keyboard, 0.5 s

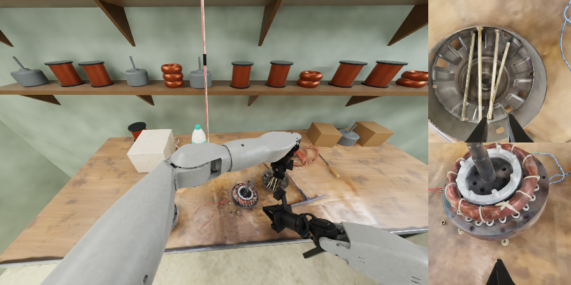R 220 582 237, -49 64 60, 86 21 47, 0. L 327 558 420, 0 100 2, -88 -1 48, 16. Base. Camera 672, 0 64 77, 100 0 0

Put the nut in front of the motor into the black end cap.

R> a15 f56 w12 i6 q1 j2 z22
